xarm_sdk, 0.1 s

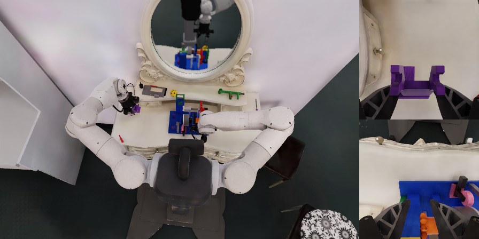R 336 -98 114, 27 0 -96, 0 100 0, 35. L 449 327 105, 0 -21 -98, -100 4 -1, 45. Camera -199 12 1242, 47 2 -88, 6 -100 1
right.set_servo_cartesian([335.6, -97.7, 114.0, 179.9, 15.9, 179.7])
right.set_gripper_position(358)
left.set_servo_cartesian([448.8, 327.4, 105.4, -179.6, -12.3, -92.1])
left.set_gripper_position(465)

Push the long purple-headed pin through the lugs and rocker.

right.set_servo_cartesian([338.3, -111.8, 118.1, 179.9, 16.4, 179.3])
left.set_servo_cartesian([443.3, 324.6, 117.5, -178.2, -11.3, -93.4])
left.set_gripper_position(0)
